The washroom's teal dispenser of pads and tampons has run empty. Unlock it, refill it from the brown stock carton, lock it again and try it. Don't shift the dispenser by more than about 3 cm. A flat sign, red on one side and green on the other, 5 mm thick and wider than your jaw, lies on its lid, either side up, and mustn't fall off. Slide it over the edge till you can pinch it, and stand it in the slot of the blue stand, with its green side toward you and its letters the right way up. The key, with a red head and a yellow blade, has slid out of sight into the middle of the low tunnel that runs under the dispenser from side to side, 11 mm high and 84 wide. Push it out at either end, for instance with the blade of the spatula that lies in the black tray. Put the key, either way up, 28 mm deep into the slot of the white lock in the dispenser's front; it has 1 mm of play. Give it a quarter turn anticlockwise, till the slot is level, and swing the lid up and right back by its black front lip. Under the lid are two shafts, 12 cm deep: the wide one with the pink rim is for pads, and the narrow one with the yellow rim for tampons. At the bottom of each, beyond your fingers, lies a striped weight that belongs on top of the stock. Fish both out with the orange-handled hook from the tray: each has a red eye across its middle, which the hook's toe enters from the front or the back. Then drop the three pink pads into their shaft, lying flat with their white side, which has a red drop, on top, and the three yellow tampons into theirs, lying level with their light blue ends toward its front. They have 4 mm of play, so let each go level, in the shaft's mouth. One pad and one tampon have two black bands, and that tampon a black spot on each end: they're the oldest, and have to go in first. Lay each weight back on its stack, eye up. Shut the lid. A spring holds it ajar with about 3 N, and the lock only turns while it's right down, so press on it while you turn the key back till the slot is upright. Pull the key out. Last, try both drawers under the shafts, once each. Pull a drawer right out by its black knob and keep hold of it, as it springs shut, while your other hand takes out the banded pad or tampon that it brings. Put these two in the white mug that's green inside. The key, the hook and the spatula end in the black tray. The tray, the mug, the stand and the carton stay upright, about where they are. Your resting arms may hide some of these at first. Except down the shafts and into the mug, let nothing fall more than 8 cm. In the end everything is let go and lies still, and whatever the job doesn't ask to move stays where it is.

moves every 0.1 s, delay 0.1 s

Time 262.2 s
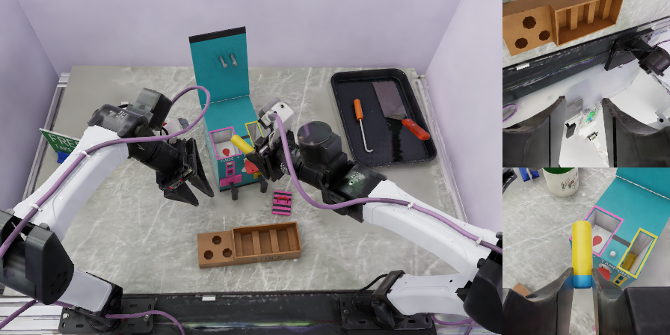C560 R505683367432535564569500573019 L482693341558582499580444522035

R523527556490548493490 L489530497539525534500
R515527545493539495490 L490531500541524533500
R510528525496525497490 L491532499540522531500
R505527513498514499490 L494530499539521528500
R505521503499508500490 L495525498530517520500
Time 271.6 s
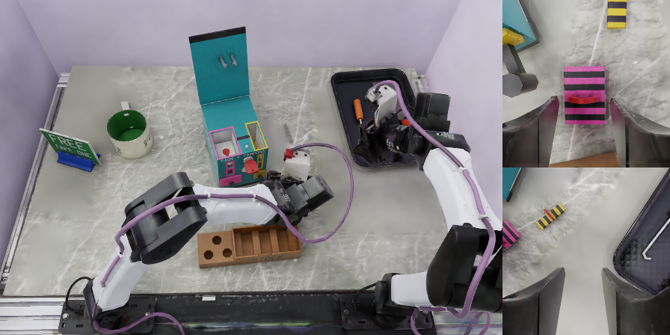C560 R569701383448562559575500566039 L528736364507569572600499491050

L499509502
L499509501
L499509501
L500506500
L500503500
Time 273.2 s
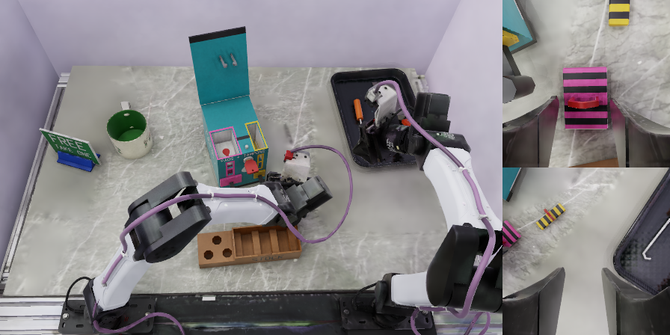C560 R569701383448562559575500566039 L528738364507570571599500490045

L500498500500499500460
L500498500500499500474
L500499500500500500474
L500499500500500501474
L500491499
L500484497
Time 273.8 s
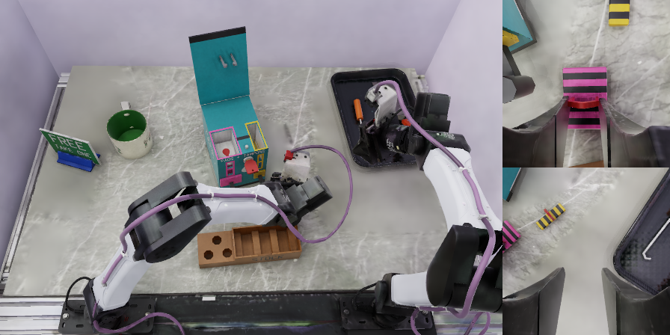C560 R569701383448562559575500566039 L528738364507570571599501490027

L498464492500500501490
L497446488500499500490
R500502499499503499500 L491423486501497498490
R501504498497506497500 L486404484502495496490
R497509495490520494500 L473397491503491496490
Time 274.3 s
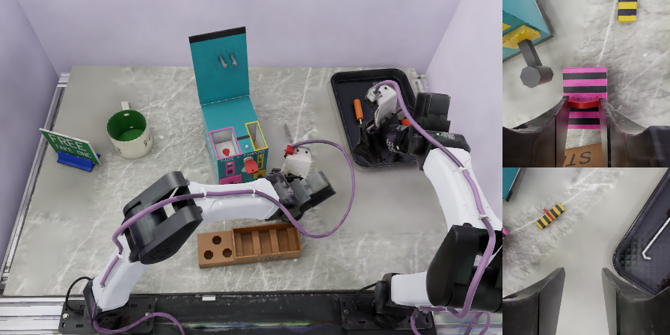C560 R570701383449562559576500565039 L525729362503573569599505491027

R492513491485533492500 L460401499503487498490
R474517493485544492500 L446414510502484501490
R467519497489553493500 L436425517501482503490
R460526511498558497500 L427441530501480503490
R457535525506560499500 L425450537502479502490
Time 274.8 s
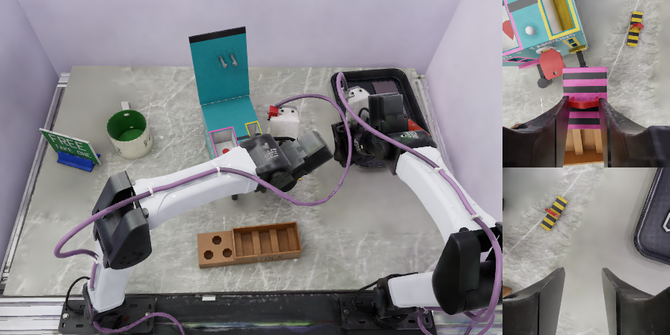C560 R558707380474576560592501539039 L515697364497572570600499505027

R460543534511554501500 L433469542503481500490
R463542536515546502500 L444482546505483498490
R476523530515532504500 L464499536505489498490
R485507524514521505500 L480510528505494499490
R493493518512513505500 L492514515504499500490
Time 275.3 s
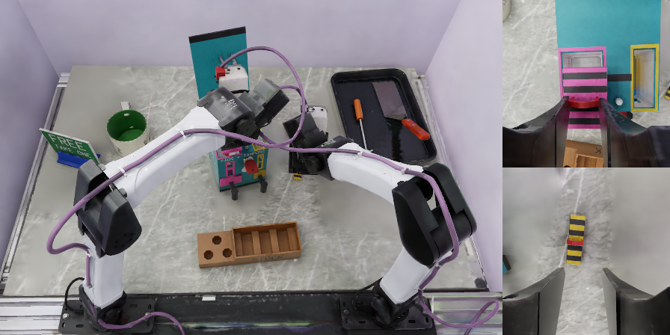C560 R541728384507577563600495495039 L492692381479572566596500530027

R497488514510509503500 L498510509503501500490
R498491509507506501500 L500502506503501500490
R498494506506504500500 L501497505504501499490
R499496505505503500500 L500495504503501500490
R499496504505503499500 L499496503503501500490
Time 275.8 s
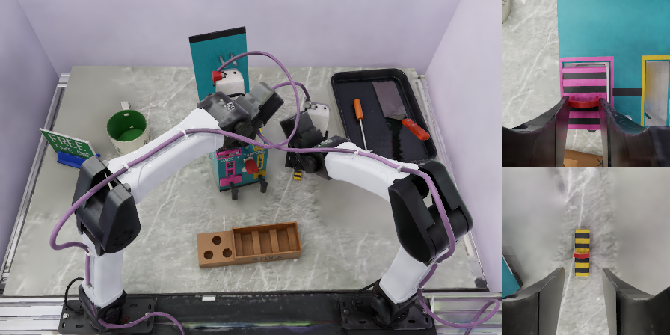C560 R540726387509573567599500487039 L491697383478572566595501530028

R500497503504502499500 L499495503
R501499502 L499495503
L499495502
R502502499 L498495502
R502503498 L497494501
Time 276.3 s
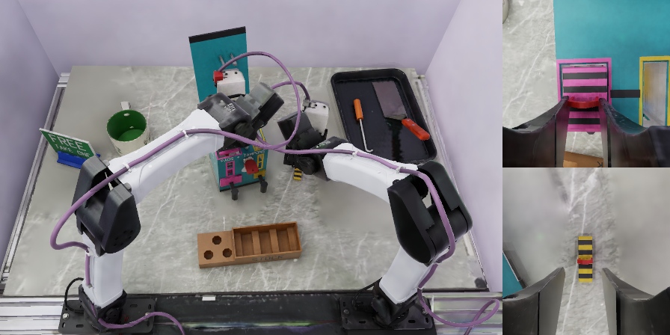C560 R539725389511570571599500485039 L491697383479571567596501529028

R502503497 L498493501
R501503497 L498493500
R501504497 L498495500
R501504497 L499498500
R501503497
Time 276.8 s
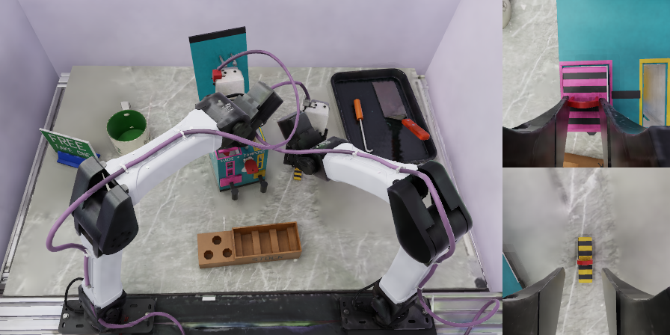C560 R540725389511570571599500485039 L490695384479570568596500529028

R501502498
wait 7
R500503502500500501500 L502503499
R501506505500501502500 L503504498499500501490
R501514507 L503505498
R499521509 L503506497498501501490
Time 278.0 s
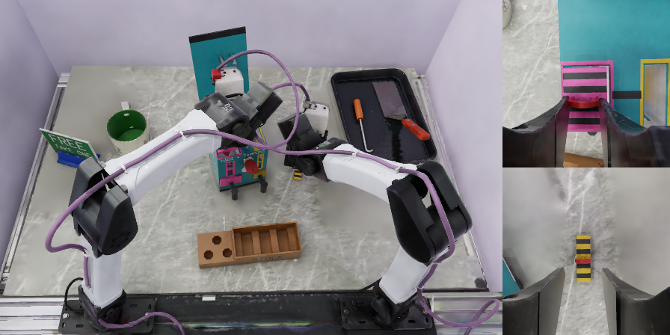C560 R540726389511570570599499485039 L490695384479570568596501529028

R499524508 L503506497
R498524508 L503506497
R498519507502500503500 L503506498
R497516507503500503500 L503506498
R498510506502500502500 L504509498499500501490
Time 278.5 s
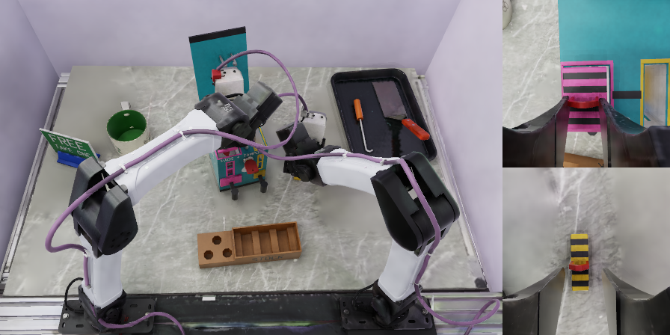C560 R541736389512572568599498484039 L490695384479570568596501529028

R498506505 L504511499
R498501505 L504515499
R498499505 L503516500
R498499505 L503515500
R498499504 L503512500
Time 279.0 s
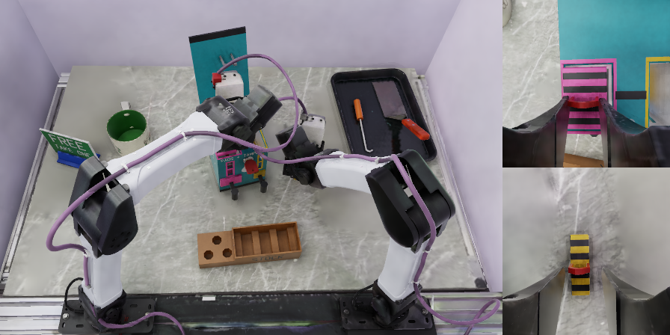C560 R541739389512572569599498484039 L490698383478570568596502529028

R499499504 L502509499
R499499504 L502505499
R499499504 L502503499
R499500503 L502503499
L501503499
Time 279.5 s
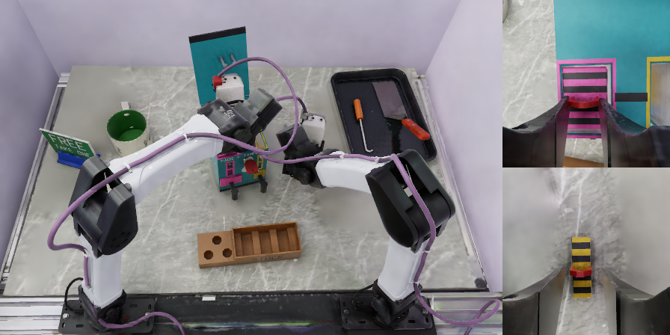C560 R540738390512571569599499484039 L490700383478570568596502529028

L501503500
L501502500
hold
hold
hold
L501502500
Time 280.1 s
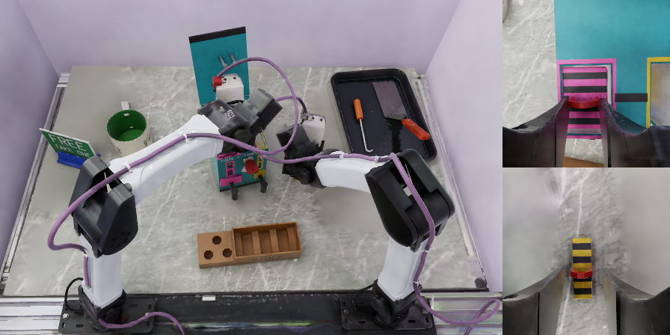C560 R540739390511571569599500484039 L490700383478570568596501530028

hold
hold
hold
hold
hold
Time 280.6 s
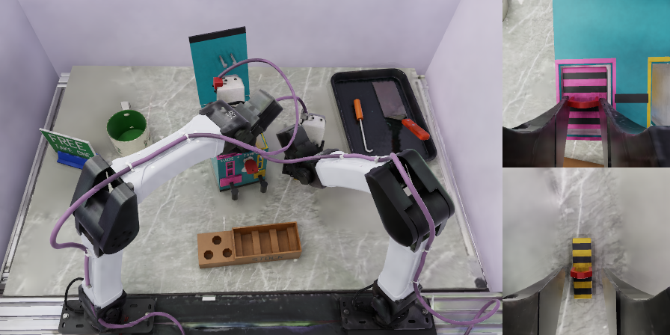C560 R540739390511571569599500484039 L490701383478570567595502530028

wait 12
L500499499499501500514
L500499499499501500511
R501500499500500500460 L500500499499501500510
R501500499500500500460
R501500499500500500474 L499498497
R500500499500500500481 L499494495
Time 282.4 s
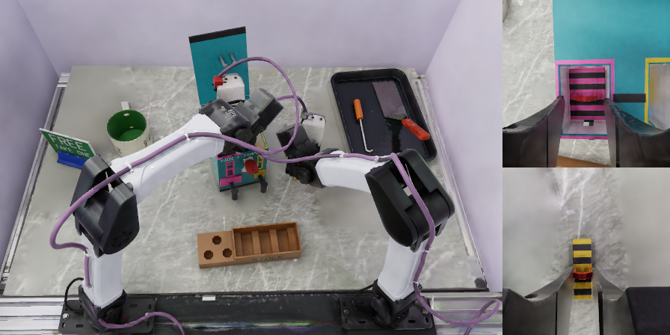C560 R540738390511571570599500485019 L490700384478570568595502530038

R501500499500500500481 L501482491496503496500
R501500499500500500481 L503470488495507490500
R501493498499500500490 L495459495496517475514
R502486497 L485450501498527463514
R506466492498500499490 L467442515508534458511
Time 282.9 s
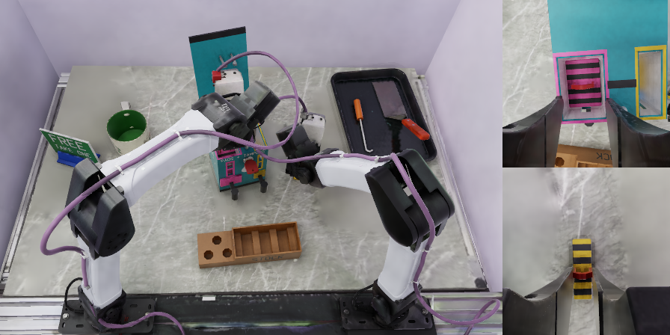C560 R540738390511571569599500485020 L490695381489575565597494524046

R509447488 L462435528519539457500
R504426483500497500490 L473441536532544465500
R498415478500494501490 L484447542540547473500
R485418474498490500490 L495452546548546484500
R474425471495486498490 L500450547554544490500
